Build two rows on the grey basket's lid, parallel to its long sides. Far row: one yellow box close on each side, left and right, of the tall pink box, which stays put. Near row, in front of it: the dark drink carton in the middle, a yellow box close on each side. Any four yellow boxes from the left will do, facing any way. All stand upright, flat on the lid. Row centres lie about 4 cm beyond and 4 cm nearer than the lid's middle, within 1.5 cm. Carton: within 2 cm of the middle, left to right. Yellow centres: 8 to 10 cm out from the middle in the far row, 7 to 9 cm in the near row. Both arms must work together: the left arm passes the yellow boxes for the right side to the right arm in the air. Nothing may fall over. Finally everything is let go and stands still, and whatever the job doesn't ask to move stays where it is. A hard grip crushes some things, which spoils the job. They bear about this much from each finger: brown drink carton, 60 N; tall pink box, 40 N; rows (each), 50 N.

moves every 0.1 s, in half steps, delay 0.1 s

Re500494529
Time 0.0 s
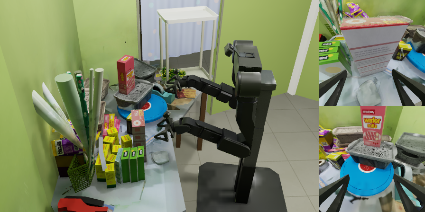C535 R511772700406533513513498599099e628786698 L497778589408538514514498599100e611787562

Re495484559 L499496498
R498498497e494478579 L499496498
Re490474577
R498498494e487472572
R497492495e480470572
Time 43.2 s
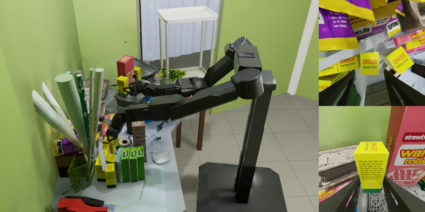C535 R446766685410518540541501591047e558760691 L434790589461592508521501598062e522714567

R495510525 L503518501
R495514518 L501516502
R496516508 L499512503
R497516507e496494508 L499512503
R498514501e496494508 L501512502
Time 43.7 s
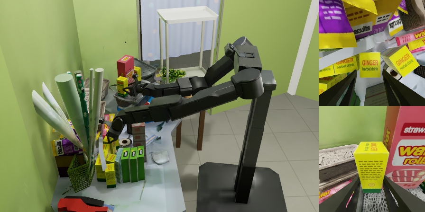C535 R444769689410518540541501591047e558759693 L434793589461592508521501598056e522716569

R498508501 L501512502
R498510501 L501512502
R498514501 L501512502
R500510500 L501510502
R499504496 L501506502
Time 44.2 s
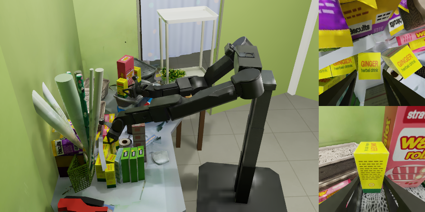C535 R444772690410518541541500591046e557759693 L434795589461592508521501598056e522717571

R501504494 L501504502
R499502496 L501506502
R499504496 L501506502
R499504496 L503504501
R501502497 L503504501
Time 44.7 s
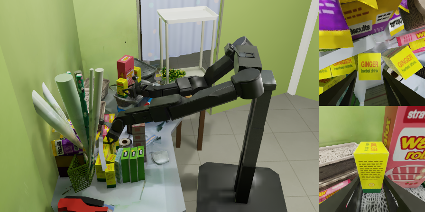C535 R444772690410517541541500591046e557759693 L434795589461592508521501598056e522717571

R502502496 L503506501
R501502497 L502504499
R501502494 L503504501
R502502496 L503504501
R501502497 L504504502
R501502497 L503504501
L503504501
L502504499
L502504499
L502504499
L501504502
R500500500500498500518 L503504501499500498494
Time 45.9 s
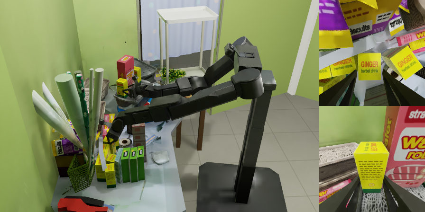C535 R444772690410518541541500591046e557759693 L434795589461592507521501598056e522717571

R500500500500500500518 L503504501499500498494
R499498503500500500513 L501502502500500500488
L500502500500500500488
L501502502500502500492
L500502500500500500493
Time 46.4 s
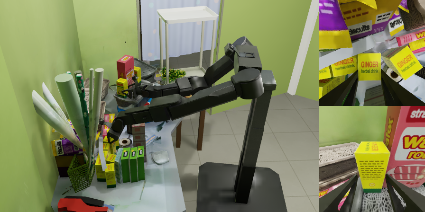C535 R444772689410518540541500591063e558759693 L434795589460591508521501598046e522717571

L500502500500500500494
L502502499500500500504
R514500495
R526498489
R544490479 L511496502
R555488474 L519490504
R560478464502492503500 L522466504
